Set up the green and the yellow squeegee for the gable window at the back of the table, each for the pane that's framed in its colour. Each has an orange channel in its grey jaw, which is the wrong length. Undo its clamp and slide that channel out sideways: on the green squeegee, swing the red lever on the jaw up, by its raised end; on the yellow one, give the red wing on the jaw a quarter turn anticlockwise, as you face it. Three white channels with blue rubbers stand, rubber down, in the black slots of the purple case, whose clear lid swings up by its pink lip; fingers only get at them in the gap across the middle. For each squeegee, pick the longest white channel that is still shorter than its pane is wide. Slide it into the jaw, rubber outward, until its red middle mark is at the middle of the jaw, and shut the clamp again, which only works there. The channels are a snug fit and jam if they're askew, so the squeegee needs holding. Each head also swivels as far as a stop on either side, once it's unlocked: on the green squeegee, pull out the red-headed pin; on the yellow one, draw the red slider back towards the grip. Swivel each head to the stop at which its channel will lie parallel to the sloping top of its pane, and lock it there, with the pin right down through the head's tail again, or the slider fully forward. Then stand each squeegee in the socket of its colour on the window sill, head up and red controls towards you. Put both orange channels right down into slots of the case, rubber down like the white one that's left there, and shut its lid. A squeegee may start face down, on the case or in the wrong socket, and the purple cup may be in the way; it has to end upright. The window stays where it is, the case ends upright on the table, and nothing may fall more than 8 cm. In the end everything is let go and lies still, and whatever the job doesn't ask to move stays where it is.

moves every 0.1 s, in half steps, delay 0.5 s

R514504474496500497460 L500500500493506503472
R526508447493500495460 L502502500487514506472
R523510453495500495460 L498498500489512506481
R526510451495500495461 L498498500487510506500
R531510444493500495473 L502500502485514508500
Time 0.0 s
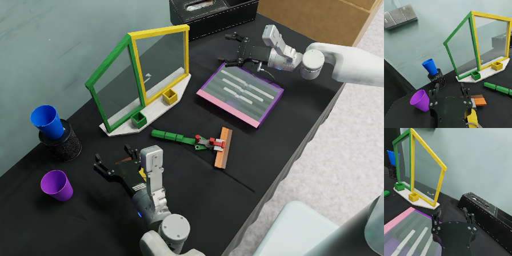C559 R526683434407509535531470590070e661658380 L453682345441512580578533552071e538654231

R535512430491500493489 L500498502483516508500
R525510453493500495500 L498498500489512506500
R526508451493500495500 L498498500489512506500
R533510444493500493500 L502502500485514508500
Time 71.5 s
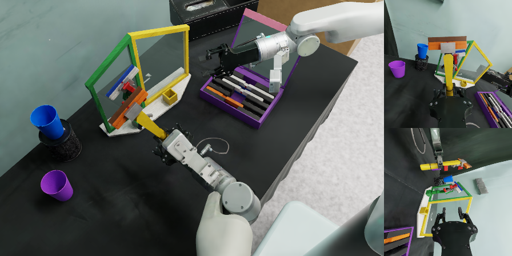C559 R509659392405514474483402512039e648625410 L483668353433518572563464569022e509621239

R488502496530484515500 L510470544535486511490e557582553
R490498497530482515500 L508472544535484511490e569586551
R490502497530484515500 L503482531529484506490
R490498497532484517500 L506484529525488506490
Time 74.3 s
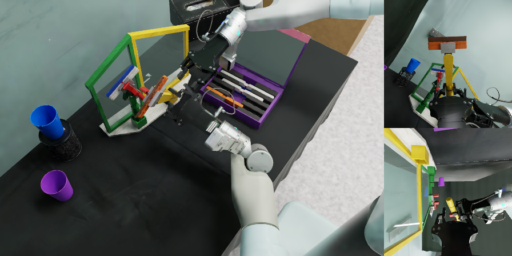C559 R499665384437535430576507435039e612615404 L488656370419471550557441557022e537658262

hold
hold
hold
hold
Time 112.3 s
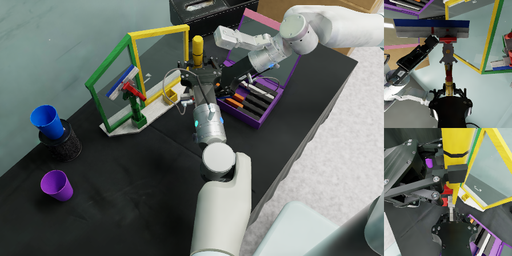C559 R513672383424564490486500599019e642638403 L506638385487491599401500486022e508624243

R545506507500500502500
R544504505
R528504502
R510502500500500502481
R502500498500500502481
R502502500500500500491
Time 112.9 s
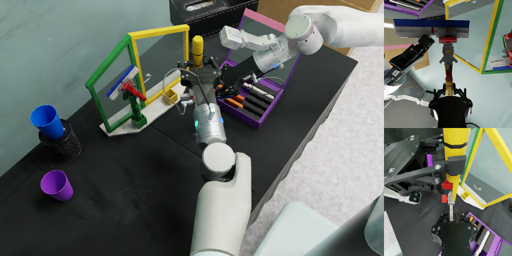C559 R517673384423563489486500599019e646638403 L506638385487491599401500486022e508624243

R502500500500500500492
R502500500500500500492
R502500500500500500492
R492500499500500498492
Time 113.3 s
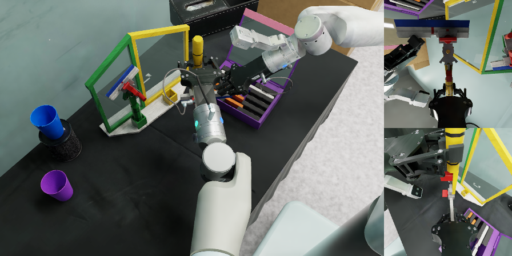C559 R521673384423562489486500599009e651637403 L506638385487491599401500487022e508624243

R482498497501500496492
R474496496
R474496498
R480498499
R488498498
R488498498
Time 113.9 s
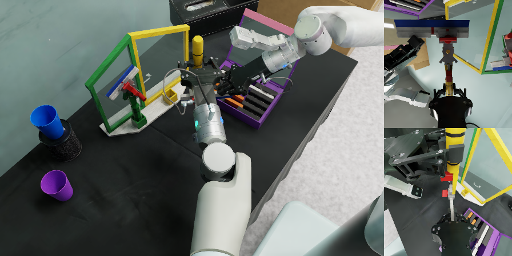C559 R519673384424564489486500599009e649637403 L506638385487492599401499486022e508624243

R486498498e483492506
R482498497e481492505
R484498500
R488498500
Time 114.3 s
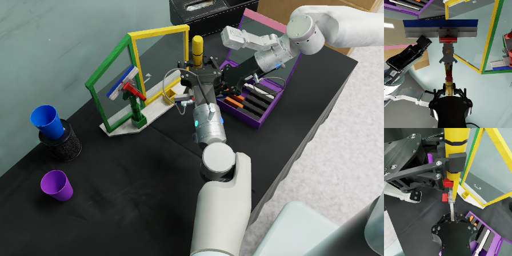C559 R516673383424564489486500599009e645638403 L506638385486491599401500486022e508624243

R494498501
hold
hold
hold
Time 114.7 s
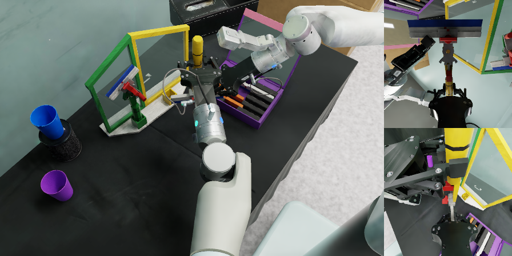C559 R513673383424564489486500599009e643637403 L506638385486491599401500486022e508624243

R498500500500500498514
R498500500500500498513
R500500500500500500510
hold
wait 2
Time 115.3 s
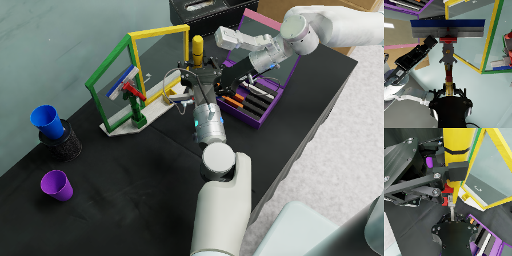C559 R513673383424564489486500599010e642637403 L506638385487491599401500486022e508624243

hold
R508484499500502502500
R514466500502504502500
R510470500504514511480
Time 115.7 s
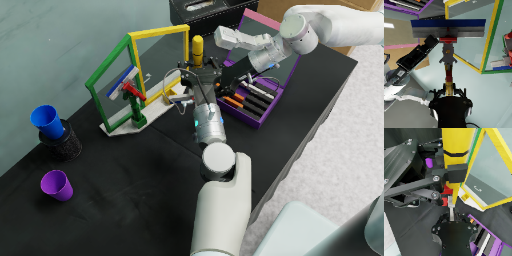C559 R513672383424564489486500599020e642637403 L506638385487491599401500486022e508624243

R505482495505522521480
R507502483503524523490
R505506482505526523500
R501506480505526523500
R502508476505526523500
R502508476503526523500
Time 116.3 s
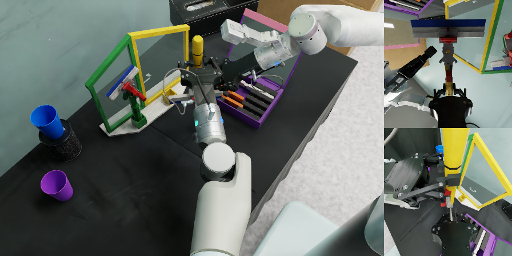C559 R514667384418558499497496600000e645640401 L506638385487491599401500486022e508624243

R502508476503526523500
R501508480505526523500
R499512480505526523500
R499512482503526521500
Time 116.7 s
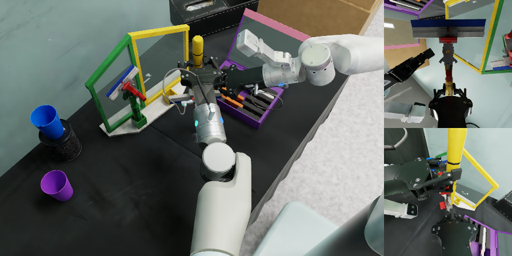C559 R514666383411542520519492598000e648649394 L506638385487491599401500486022e508624243

R499512482503526521500
R499508482505528523500
R499510482505528523500
R492510483505524521500
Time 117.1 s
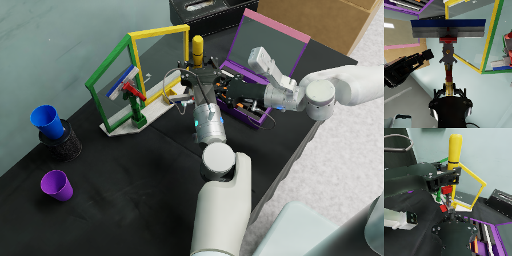C559 R515666380411524540539492592000e647657384 L506638385487491599401500486022e508624243

R488510488505524519500
R474506498502514512500e467518438
R463504503499504504500e473512451
R480514511
